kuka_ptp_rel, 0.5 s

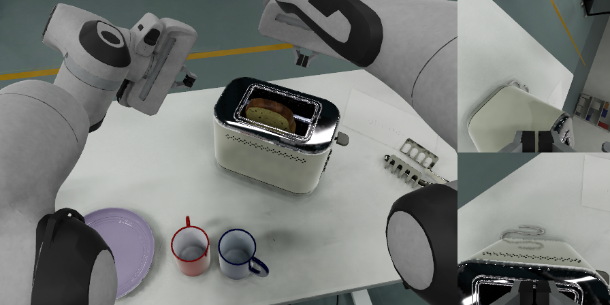R joints 1 33 1 -67 7 96 74, 706 -206 255, -7 13 -99, -48 -87 -8, 2. L joints -5 39 -3 -74 -55 113 39, 739 28 200, 5 -78 -62, 36 -57 74, 3. Camera 138 26 770, 57 -8 -81, -14 -99 0

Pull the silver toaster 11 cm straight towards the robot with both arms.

R: PTP_REL {A1 -0.26, A2 1.72, A3 -0.11, A4 -2.79, A5 0.29, A6 4.35, A7 -0.46}
R: GRIP(0.0)
L: PTP_REL {A1 -1.68, A2 4.89, A3 -1.45, A4 4.76, A5 -1.05, A6 2.53, A7 -1.62}
L: GRIP(0.0)
